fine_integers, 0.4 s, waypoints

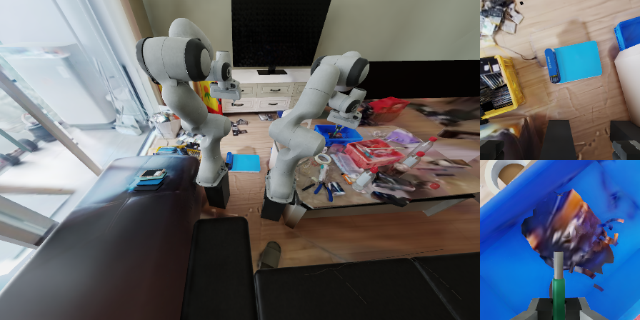R 513 -599 123, 1 0 -100, -45 -89 0, 8. L 325 215 307, -3 -1 -100, 1 -100 0, 78. Camera -597 -104 760, 68 16 -72, 24 -97 0
51345,-59945,12285,-30543,7213,-110,794,32464,21502,30708,31361,121,-524,7765

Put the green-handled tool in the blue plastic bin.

58591,-67612,7397,-30604,6738,-29,0,32464,21503,30708,31361,121,-524,7800
